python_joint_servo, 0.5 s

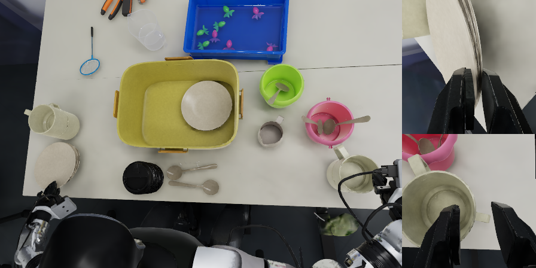R joints 16 -80 -34 41 33 28 65, 169 -480 163, 58 4 -81, 6 -100 0, 34. L joints 23 33 47 24 60 -48 -9, 129 413 53, 78 14 -61, -60 -11 -79, 9. Camera 149 -200 874, 16 18 -97, 1 -98 -18
right.servo_j([0.271, -1.392, -0.588, 0.723, 0.580, 0.487, 1.126])
right.gripper.move(0.034)
left.servo_j([0.395, 0.581, 0.827, 0.412, 1.055, -0.835, -0.163])
left.gripper.move(0.009)

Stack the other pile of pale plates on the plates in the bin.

left.servo_j([0.400, 0.584, 0.840, 0.412, 1.044, -0.848, -0.152])
left.gripper.move(0.000)
